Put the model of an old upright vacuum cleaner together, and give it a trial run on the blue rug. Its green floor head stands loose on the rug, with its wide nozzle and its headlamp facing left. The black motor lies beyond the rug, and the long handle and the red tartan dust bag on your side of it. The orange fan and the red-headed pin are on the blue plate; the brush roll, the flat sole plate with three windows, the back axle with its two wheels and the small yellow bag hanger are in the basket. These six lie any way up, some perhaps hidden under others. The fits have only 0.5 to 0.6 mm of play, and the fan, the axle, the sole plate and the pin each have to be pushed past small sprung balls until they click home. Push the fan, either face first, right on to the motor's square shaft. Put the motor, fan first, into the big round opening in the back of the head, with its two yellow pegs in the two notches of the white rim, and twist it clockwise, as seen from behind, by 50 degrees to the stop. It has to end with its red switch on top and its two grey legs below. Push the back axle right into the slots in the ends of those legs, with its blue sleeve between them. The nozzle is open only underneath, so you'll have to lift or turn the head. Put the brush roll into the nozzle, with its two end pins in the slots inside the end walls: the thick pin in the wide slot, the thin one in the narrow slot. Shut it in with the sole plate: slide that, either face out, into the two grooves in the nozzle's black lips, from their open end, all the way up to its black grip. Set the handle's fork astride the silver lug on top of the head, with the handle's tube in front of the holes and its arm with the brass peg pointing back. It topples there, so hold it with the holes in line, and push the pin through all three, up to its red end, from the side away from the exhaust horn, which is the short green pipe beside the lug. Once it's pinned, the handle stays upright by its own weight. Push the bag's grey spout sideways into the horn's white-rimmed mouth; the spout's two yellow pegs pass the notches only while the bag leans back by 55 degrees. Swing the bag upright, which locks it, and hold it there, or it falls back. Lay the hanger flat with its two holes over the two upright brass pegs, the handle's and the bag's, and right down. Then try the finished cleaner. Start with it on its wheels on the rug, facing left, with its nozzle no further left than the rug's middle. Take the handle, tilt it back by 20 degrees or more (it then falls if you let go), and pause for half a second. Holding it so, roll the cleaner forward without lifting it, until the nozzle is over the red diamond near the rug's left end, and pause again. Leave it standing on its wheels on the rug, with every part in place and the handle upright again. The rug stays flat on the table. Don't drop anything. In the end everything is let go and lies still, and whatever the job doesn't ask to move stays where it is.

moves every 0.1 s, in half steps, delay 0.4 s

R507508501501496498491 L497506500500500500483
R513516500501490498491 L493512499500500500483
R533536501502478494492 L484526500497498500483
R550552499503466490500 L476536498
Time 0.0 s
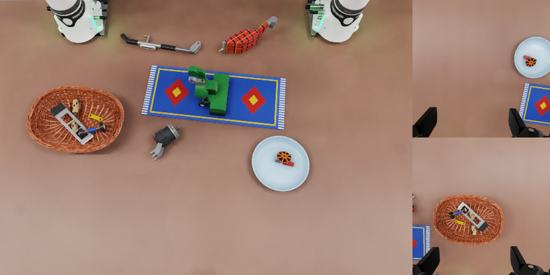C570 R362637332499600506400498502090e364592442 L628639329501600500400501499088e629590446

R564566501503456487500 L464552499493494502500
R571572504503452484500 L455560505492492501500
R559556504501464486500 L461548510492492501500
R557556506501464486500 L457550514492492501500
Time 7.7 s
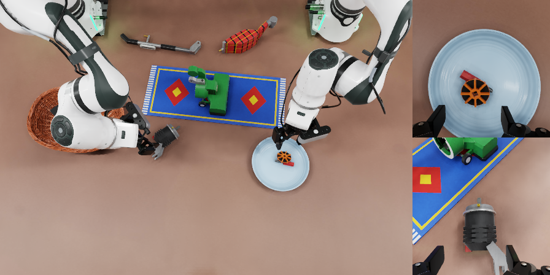C570 R450737336540587529557501418080e379613408 L565740328496595468404487475072e611601422

R532580511495498503500 L501516496496530489500
R529570508493498502500 L501524493496542486500
R528562507493498502500 L499530492495548483500
R519542502 L499536489494552482500
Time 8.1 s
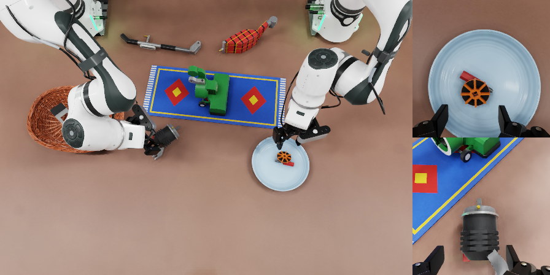C570 R454745339540586530558502418080e381617405 L565740328496594467403488477065e611601422

R511524499 L497536487495552481500
R505510494 L495536483494552479500
R504504493 L494536482494552479500
R504504493 L492536481494552479500
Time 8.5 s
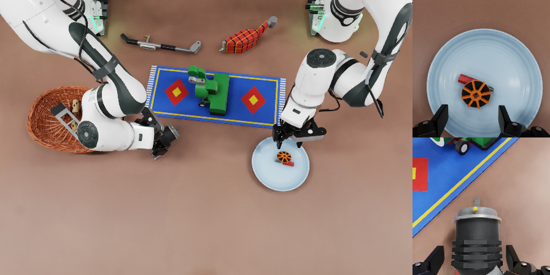C570 R457754341540587530558502419080e383621402 L565742328496594465400494495065e611602421

R502506494 L492536481494552479500
R503506497 L492536478495544483500
R501506498 L493536477496534486500
R499506502 L495532478498524490500
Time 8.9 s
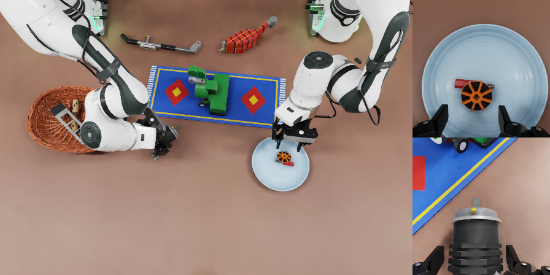C570 R458756342540587530558501419080e384622401 L566746327497593463402504520065e609604418

R496506502 L494530479498516493500
R494504501 L494526482498512496500
R493504499 L494526482500508497500
R493502499 L494526482500506497500
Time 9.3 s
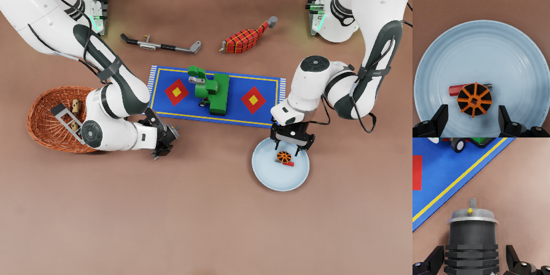C570 R459756341540587528558500419080e384622401 L565750326497592461408512538065e607607415

R494502501 L495524483
L494518485
L494514488
L496510489
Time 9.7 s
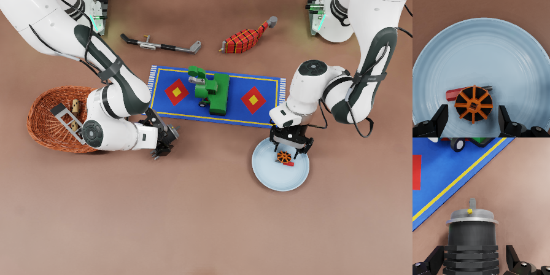C570 R459757341540587528558500419080e385622401 L565753325497592461410514541065e605609413

L498508490
L498508490
L498508493
L497506495
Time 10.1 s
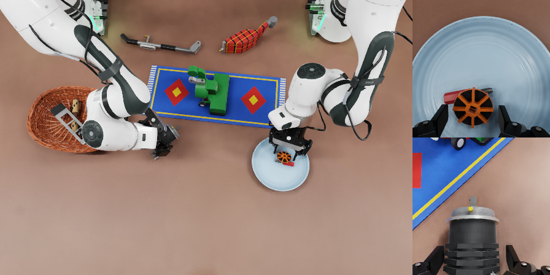C570 R459757341539588528559500419080e385622401 L565755324497592461410515542065e604610412

L497504497
hold
hold
hold
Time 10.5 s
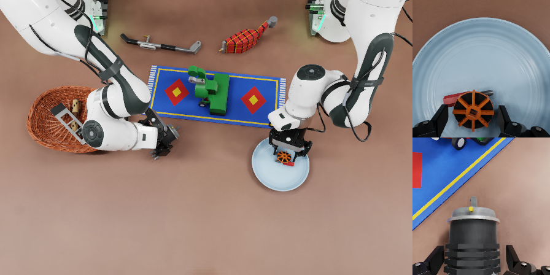C570 R458757341539588528559500419080e385622401 L565755323497592461411515543065e603611411

hold
hold
hold
hold
